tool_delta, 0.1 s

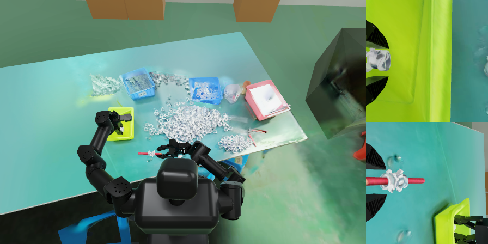R -144 1315 541, -88 47 2, 2 0 100, 37. L -429 1326 719, 8 99 7, 13 6 -99, 43. Camera 1345, 2 86 51, 100 -2 0

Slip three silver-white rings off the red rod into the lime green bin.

R501500497500500500503 L499500493500500500501
